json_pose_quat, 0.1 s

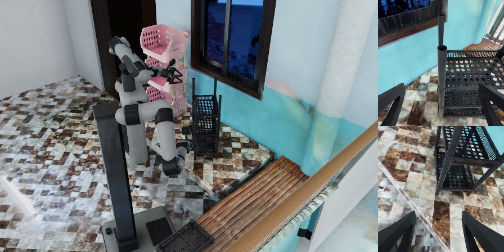R 317 41 260, 43 72 -54, 90 -39 19, 55. L 417 439 499, 88 -33 -34, -36 -93 0, 89. Camera -291 -1429 1482, 31 76 -56, 93 -38 0
{"right": {"position": [0.317, 0.041, 0.260], "rotation": [0.188, -0.708, -0.518, -0.441], "gripper": 0.055}, "left": {"position": [0.417, 0.439, 0.499], "rotation": [0.105, 0.805, -0.147, 0.565], "gripper": 0.089}}

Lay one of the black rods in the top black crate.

{"right": {"position": [0.357, 0.092, 0.334], "rotation": [0.261, -0.687, -0.441, -0.515]}, "left": {"position": [0.417, 0.438, 0.499]}}
